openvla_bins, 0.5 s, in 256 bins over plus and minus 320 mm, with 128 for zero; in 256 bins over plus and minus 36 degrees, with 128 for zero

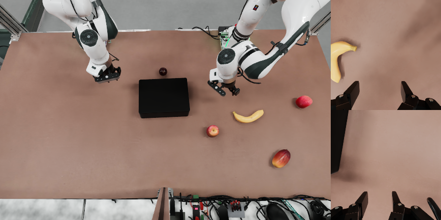R -317 -184 994, -5 31 95, -95 27 -13, 45. L 381 -119 996, 37 29 88, -58 -67 46, 73. Camera 1043, -1 -33 -94

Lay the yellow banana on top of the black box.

127 129 128 128 131 127 126 172 163 119 135 96 183 210
